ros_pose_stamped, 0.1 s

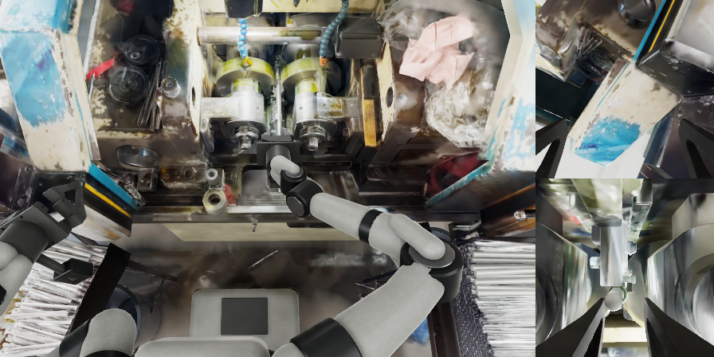R 533 -122 205, 87 2 -50, -2 100 1, 31. L 276 255 472, 77 1 -63, -35 84 -41, 89. Camera 104 -97 1080, 33 0 -94, 0 -100 0
right_pose: {position: {x: 0.5326, y: -0.1218, z: 0.2049}, orientation: {x: -0.007, y: 0.865, z: 0.010, w: 0.502}}
right_gripper: {position: 0.0309}
left_pose: {position: {x: 0.2764, y: 0.2550, z: 0.4716}, orientation: {x: -0.254, y: 0.867, z: -0.114, w: 0.414}}
left_gripper: {position: 0.0894}

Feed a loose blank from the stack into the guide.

right_pose: {position: {x: 0.5108, y: -0.1279, z: 0.2139}, orientation: {x: -0.003, y: 0.863, z: 0.000, w: 0.505}}
right_gripper: {position: 0.0318}
